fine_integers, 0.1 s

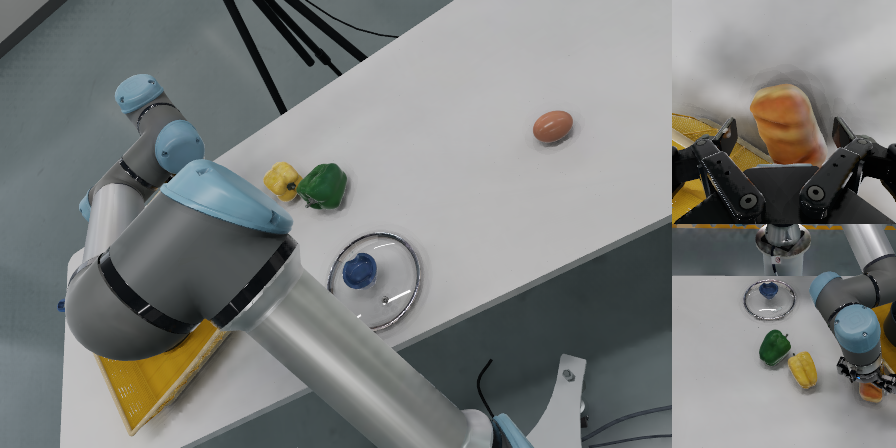R 514 582 44, -21 24 -95, 0 -97 -25, 88. Camera 150 -250 760, 34 54 -77, 22 -84 -50
51448,58154,4352,-28783,-445,3107,8812

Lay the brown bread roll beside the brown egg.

51271,58214,3726,-28795,-445,3114,8892
